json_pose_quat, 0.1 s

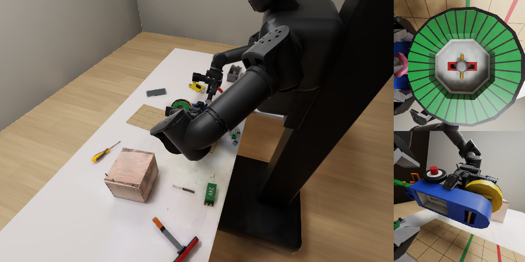R 254 -110 168, -16 97 -16, 23 -13 -97, 102. L 277 -11 152, -7 -83 -56, 2 -56 83, 80. Camera 57 743 851, 21 -65 -73, -95 -31 0
{"right": {"position": [0.254, -0.110, 0.168], "rotation": [0.646, -0.750, -0.140, -0.014], "gripper": 0.102}, "left": {"position": [0.277, -0.011, 0.152], "rotation": [0.469, 0.882, -0.006, -0.035], "gripper": 0.080}}

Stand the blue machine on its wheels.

{"right": {"position": [0.252, -0.100, 0.175], "rotation": [0.672, -0.738, -0.065, 0.002]}, "left": {"position": [0.270, -0.013, 0.163], "rotation": [0.541, 0.840, 0.006, -0.044], "gripper": 0.039}}
